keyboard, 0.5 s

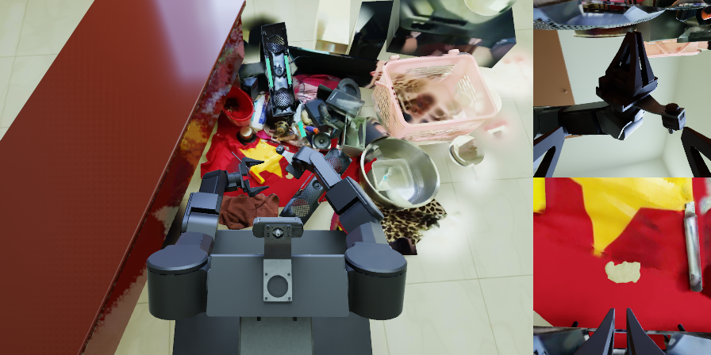R 120 1282 491, -11 99 8, 59 0 81, 10. L -6 1224 452, 98 -5 17, -17 -3 99, 100. Camera 1368, 0 94 34, 100 0 0

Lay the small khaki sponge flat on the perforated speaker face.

R> a11 f26 w10 i1 j2 z54
